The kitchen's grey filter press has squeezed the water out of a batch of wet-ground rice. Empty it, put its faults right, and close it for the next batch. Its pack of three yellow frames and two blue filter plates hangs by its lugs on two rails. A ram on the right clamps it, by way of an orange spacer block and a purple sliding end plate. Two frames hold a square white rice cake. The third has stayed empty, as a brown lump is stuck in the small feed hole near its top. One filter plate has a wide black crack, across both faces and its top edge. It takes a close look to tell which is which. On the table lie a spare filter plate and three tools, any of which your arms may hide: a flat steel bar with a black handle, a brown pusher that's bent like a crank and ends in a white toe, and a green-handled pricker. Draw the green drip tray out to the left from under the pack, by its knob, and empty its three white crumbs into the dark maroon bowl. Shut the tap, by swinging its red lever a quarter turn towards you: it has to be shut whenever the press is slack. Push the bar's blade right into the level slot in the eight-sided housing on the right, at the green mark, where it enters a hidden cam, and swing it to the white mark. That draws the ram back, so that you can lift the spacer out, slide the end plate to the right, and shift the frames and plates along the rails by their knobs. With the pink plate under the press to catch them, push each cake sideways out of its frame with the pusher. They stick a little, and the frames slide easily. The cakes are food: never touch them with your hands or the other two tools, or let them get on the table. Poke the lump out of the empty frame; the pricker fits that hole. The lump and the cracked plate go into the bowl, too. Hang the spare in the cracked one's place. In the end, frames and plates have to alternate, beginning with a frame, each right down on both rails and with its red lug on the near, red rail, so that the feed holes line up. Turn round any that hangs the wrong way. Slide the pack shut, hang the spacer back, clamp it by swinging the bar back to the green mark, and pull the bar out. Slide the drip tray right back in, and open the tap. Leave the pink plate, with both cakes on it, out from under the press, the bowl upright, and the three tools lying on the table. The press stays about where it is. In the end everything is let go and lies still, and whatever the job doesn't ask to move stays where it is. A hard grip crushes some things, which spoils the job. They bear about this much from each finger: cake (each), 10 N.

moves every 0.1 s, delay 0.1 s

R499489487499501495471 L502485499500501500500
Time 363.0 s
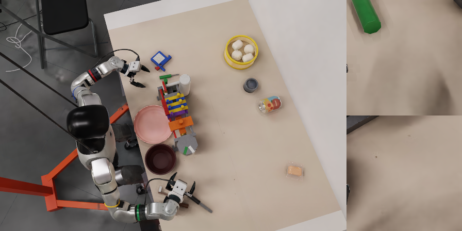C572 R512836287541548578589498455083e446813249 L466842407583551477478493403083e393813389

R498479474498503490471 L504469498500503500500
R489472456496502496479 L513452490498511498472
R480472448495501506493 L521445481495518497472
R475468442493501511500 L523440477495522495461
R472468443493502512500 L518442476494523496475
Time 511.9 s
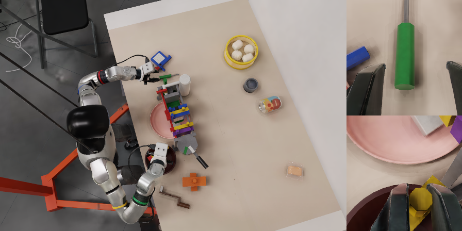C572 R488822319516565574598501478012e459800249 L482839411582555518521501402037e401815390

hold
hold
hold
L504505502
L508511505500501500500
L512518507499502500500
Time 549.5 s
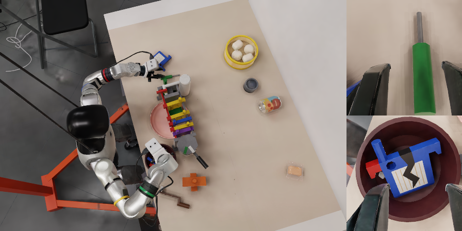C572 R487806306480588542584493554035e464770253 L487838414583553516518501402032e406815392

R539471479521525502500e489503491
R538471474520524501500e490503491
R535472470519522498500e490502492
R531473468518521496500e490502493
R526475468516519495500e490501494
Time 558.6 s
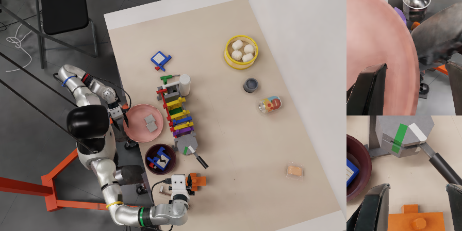C572 R509790284515562577598480497035e457772248 L440838346528560425406502466040e387792393

L515485562519522484512
L517488568523519480516
L518490570526517478511
L522491571529513476515
L524492571530510476510
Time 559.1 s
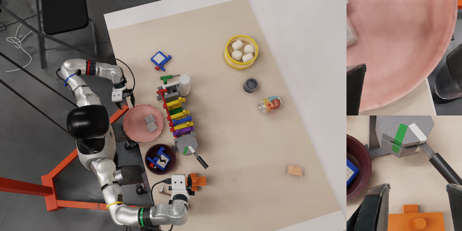C572 R509790284515562577598480497035e457772248 L445834373524577441404529500066e391789396

L526492572531507477515
L527492573532506478511
L529494573533507482508
L531494573534507485500
L531498569534509491500
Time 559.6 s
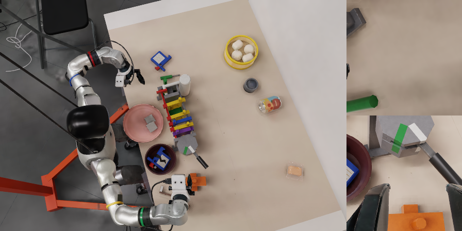C572 R509790284515562577598480497035e457772248 L457833402542588477418548531082e399791399

L529502565535509496500
L530505559535509501500
L527510554535508505500
L526511549535508507500
L525513546535508509500
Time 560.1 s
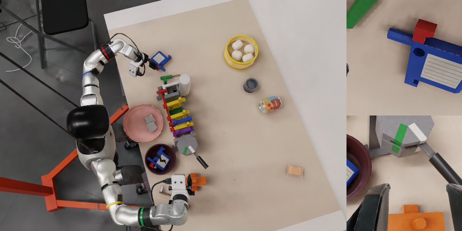C572 R509790284515562577598480497035e457772248 L472835425544588517426524563082e415792402

L520508538529506507500
L516503531523504505500
L508498519513502502500
L506494510506501499500
L504492504
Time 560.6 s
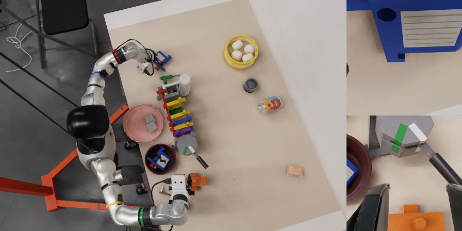C572 R509790284515562577598480497035e457772248 L478840436538584539431497573082e424794401

L506491502500500497500
L506490502500500497500
L506490502500499497500
L503494501
L503494501
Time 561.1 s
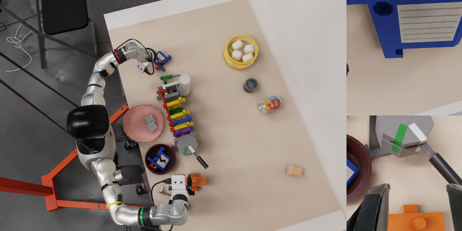C572 R509790284515562577598480497035e457772248 L479838436539583540431498572082e424794401

L503496500
L501498500
hold
hold
hold
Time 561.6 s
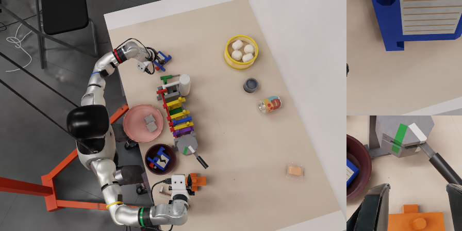C572 R509790284515562577598480497035e457772248 L479837436539583540431498572082e425794401

hold
L502507503
L504513507499499498500
L505521513
L505525515501497499500
L504525514
L503522513
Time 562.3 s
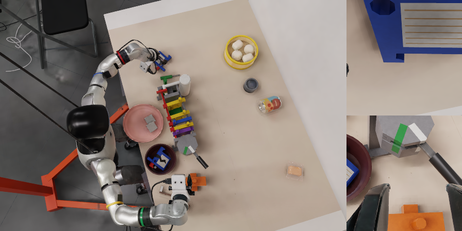C572 R509790284515562577598480497035e457772248 L482845440542582539429503570082e429796400

L503517510
L501516509
L500510506
L499505504
L499503501
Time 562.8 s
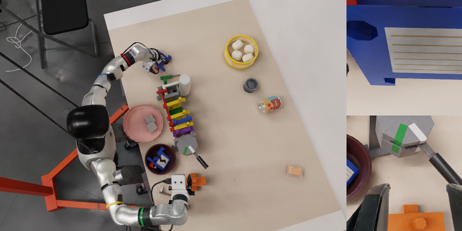C572 R509790284515562577598480497035e457772248 L483850443541582540428502569082e434797398

L500502499
L500502499
L500502499
hold
hold
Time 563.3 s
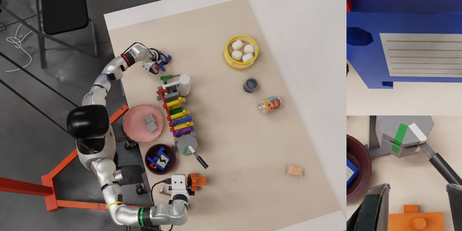C572 R509790284515562577598480497035e457772248 L483850443540582540428501570082e434797398

hold
L501500500500500500460
L501500500500500500460
L500500500500500500460
L500500500500500500460
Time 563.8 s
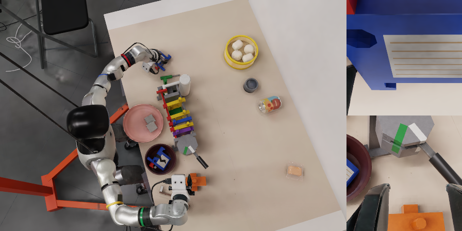C572 R509790284515562577598480497035e457772248 L483850443540582541429500570072e434797398

L500500500500500500460
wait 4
L500489500
L500478500
L502466496498501499490
L505459492497502496490
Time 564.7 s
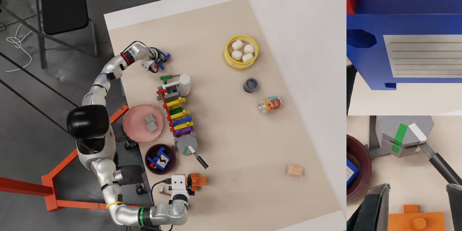C572 R509790284515562577598480497035e456772247 L483844443539582542429499570072e432795399

R497498515508502498494 L509454474491506491490
R494497530516503496494 L514449459486510485490
R487491549524505495495 L519446444483514481490
R485484560528506494500 L521445438482516479490e475484504
R478481563528508495500 L521445433482517479490e479486503
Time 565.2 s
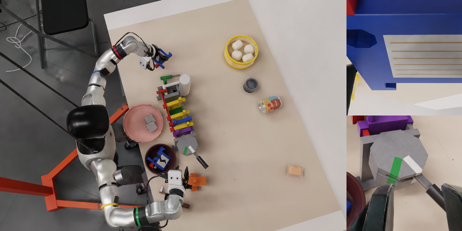C572 R507787297525542587596475485028e451771245 L486825429557579523439522576072e424789402

R473479561528508495500 L520444433482516480490
R469478557527508499500 L518450429481516482490
R468477556528506502500 L516447431481515482490
R472474554526507507500 L515449430480515483490
R475471553524508510500 L514451430479515484490
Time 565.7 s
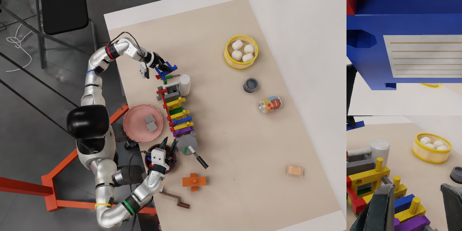C572 R495777323537505593592484464028e448770245 L493806402575565490465553577072e420786402

R482474541518507510500 L514455429477514485490
R488483529512506509500 L513458427476514485490
R496492513505505505500 L512463426475513485490
R499498505502502503500 L511468426476512484490
R502502499 L510471427478511482490
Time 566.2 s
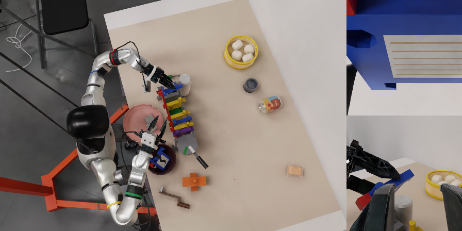C572 R489768335544492590590501456028e457773248 L499791370581539457493580559072e425792401

R501502500 L510471427479510480490
R501502500 L508478444485506483490
R502501500 L505483458489504487490
L503490481495501492490
L501493491497500496490
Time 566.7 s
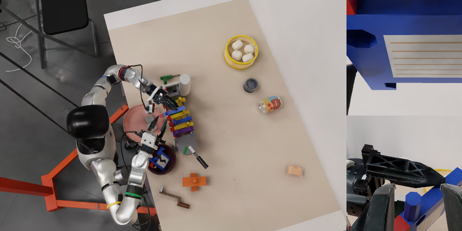C572 R489768335544492589590501456028e457773248 L502784346581510442517590539072e434802397

L501495499
L500495499
L500496500
L500496500
L500496500
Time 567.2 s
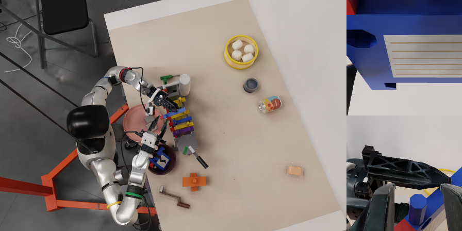C572 R490769335544492589590501456028e458773248 L503783346581510442517590539072e435803396

L500497501
L500497501
hold
hold
hold
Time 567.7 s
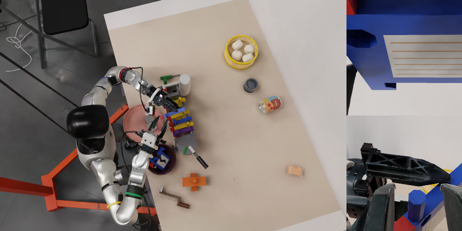C572 R490769335544492589590501456028e459773248 L503783346581509442518590539072e435803396

hold
R501504503
R503507506
R505511510501500501500
R508511510501501501500
R507509510
R506507509
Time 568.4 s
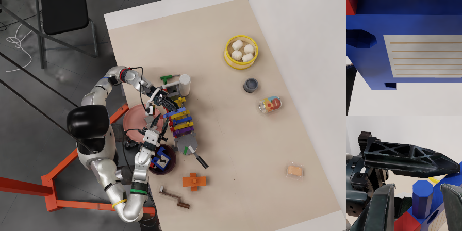C572 R491773339544492590590504457028e463776251 L503783346581508442518590539072e435803396

R504504505
R502502502
R501500499499501500472
R499499500500500500472
R499499500500500500486
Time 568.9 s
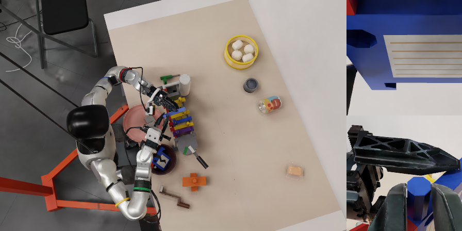C572 R492774341544492589590504456012e466778252 L503783346581508442518590539072e435803396

R499499500500500500489
R499499500500500500489
R499499500500500500489
hold
hold
hold
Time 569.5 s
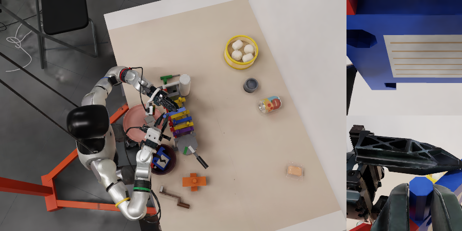C572 R492774341544492589590504456012e466778252 L503782346581508442518591539072e435803396

hold
L500500500500500500514
L500500500500500500512
L500500500500500500510
hold
hold
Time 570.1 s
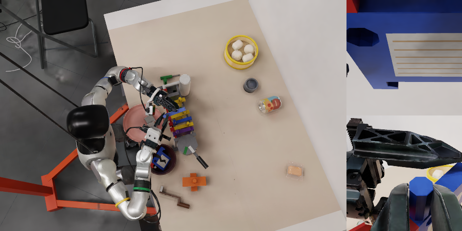C572 R492774341544493589590504456012e466778252 L503782346581508442518591538082e433803396

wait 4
L490500506
L481499513
L470498519
L465495521498502500500
L462498531490499504473
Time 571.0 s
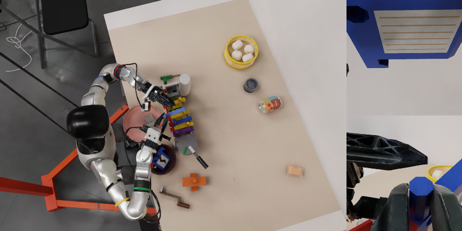C572 R492774341544493589590504456012e466778252 L495784354582511444515591539082e423803398

L461501539482497508473
L460503545477495511461
L460500547477494510475
L460504548477494511485
L461505548477494511500
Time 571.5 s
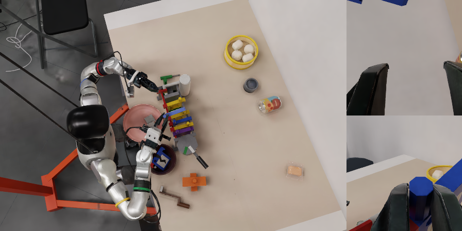C572 R492774341544493589590504456012e466778252 L478789374586510450494599510032e403806396

L468503538481496509500
L475501528485497507500
L486499514491499503500
L493499506495500501500
L497500500
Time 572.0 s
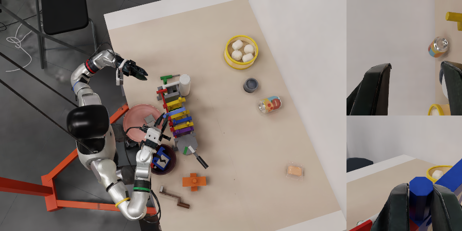C572 R492774341544493589590504456012e466778252 L469790386588509453485598491031e394806393

L498501499
L498501499
L498501499
hold
hold
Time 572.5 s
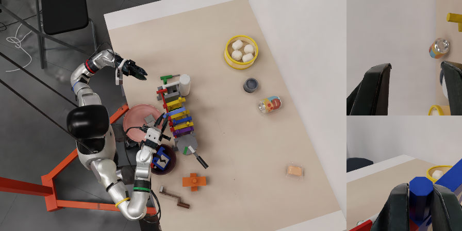C572 R492774341544493589590504456012e466778253 L469790385588509453485598490031e394806393

R501500501e501500501
R503501503498501500490e503501503
R506502506497502500490e507503506
R509505509495503501490e510505509
R512504511494503501490e513506512
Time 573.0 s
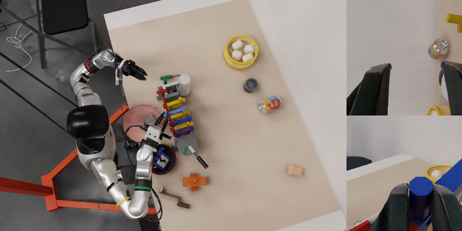C572 R493774343545494589589502455012e468779255 L469790385588509453485598490031e393806393

R514504512492504502490e515507515
R515503513492505502490e516507518
R514502514492505503490e517508522
R513501514491505503490e516508524
R512501513491505504490e515509526
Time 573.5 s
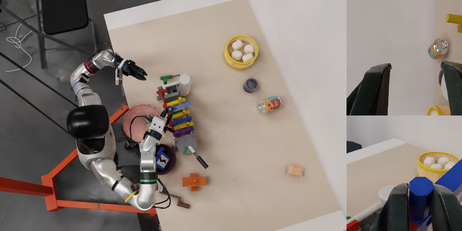C572 R499776350550508586587501450012e476783265 L469790385588509453485598490031e393806393

R510500511491504504490e514508527
R508501510491503505490e512508528
R503502510491501505490e510508530
R501503509491500505490e508507529
R498504508491499505490e506506528
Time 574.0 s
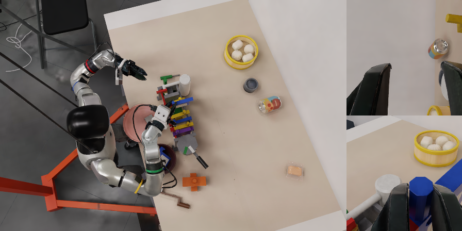C572 R500778356550521584586501448012e480787276 L469790385588509453485598490031e393806393

R496504507491498504490e504505527
R493505506492496504490e503505524
R493505505493496503490e501504521
R492505505494495502490e500503517
R492504504495496501490e500502513
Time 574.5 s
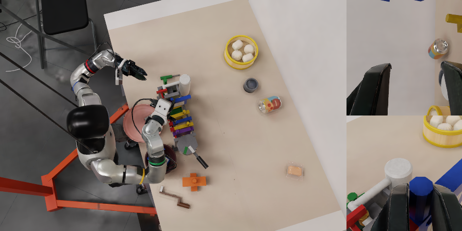C572 R498780359545533583588502452012e482789286 L469790385588509453485598490031e393806393

R494502502497497500490e500500508
R495500501498497500490e500499504
R496499501
R496500501
R495500502
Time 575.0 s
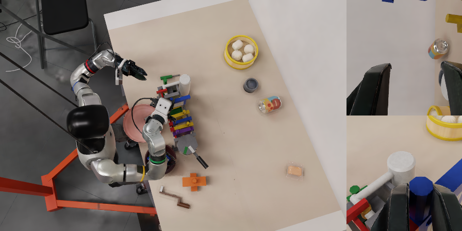C572 R498781359544535583588502453012e482790289 L469791385588509453485598490031e393806393

R495500502
R496500502
R497500501
R498500501
hold
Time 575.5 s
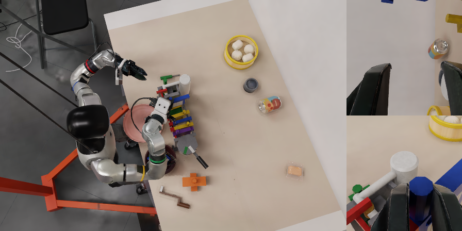C572 R497780359543535583589501454012e481791289 L469791385588509453485598490031e393806393

hold
R500526500
R500550500
R501540500
R501513500501501497490
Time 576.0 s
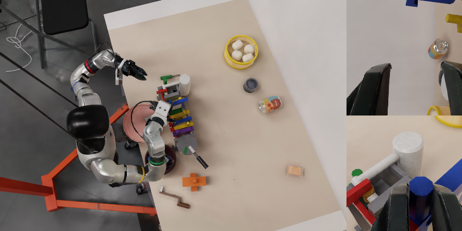C572 R497794359541537583589502455012e480798288 L469791385588509453485598490031e393806393

R501498501
hold
hold
hold
hold
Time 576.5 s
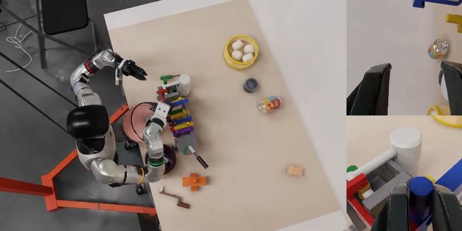C572 R497793359542536583589501454012e479801287 L469791385588509453485598490031e393806393

hold
hold
R500503499
R501506499500502500490
R501507499
R500507500
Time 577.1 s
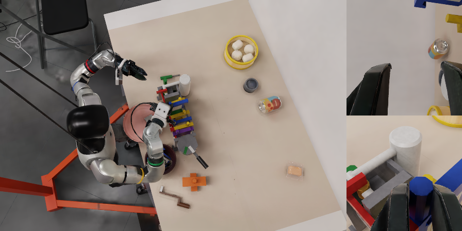C572 R497794359543536583589501454012e479802287 L469791385588509453485598490031e393806393

R501508499
R500507500
R500507500
R500507500
R500507500e496510501
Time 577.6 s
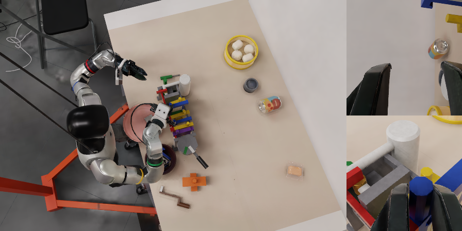C572 R497797359544536582588501453012e477805287 L469791385588509453485598490031e393806393

R500507500e495510501
R501507499
R502506498
R501504499
R500502499
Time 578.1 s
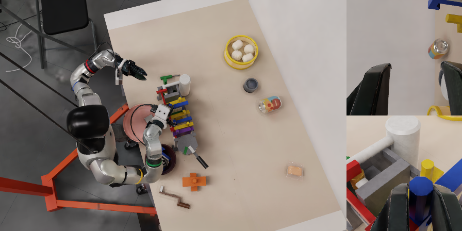C572 R497800359544535582588501452012e476807287 L469791385588509453485598490031e393806393

hold
hold
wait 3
R500508500
R500515500
R501521500
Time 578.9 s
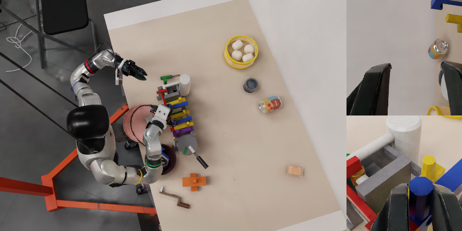C572 R497803359544536582588502453012e475809286 L469791385588509453485598490031e393806393

R500523500
R500519500
R500514501
R500510502
R500510501
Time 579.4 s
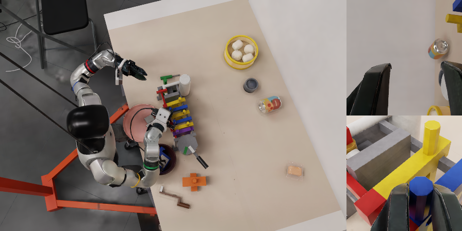C572 R497811359544536582588502453012e472814283 L469791385588509453485598490031e393806393

R500505500
R500502500
hold
hold
hold
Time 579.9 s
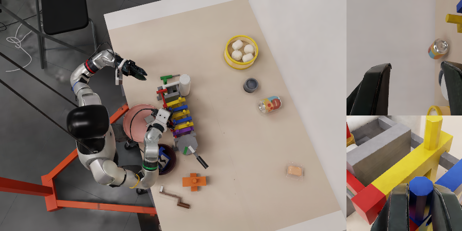C572 R497812359544535582588501452012e471815283 L469791385588509453485598490031e393806393

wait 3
R500501500500500500514
R500501500500500500512
R500493499500500500509
R500484499
R500476498501500499500
R499471498
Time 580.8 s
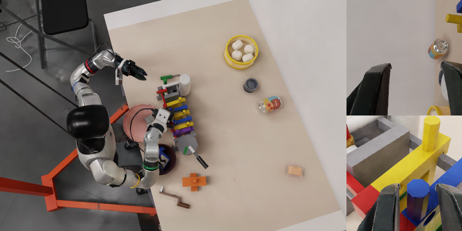C572 R497809358545536582588500452022e472813281 L469791385588509453485598490031e393806393

R506468480503500499509
R514466461504500499509
R517486444493498504510
R512504441483494511506
R506516450481496513500
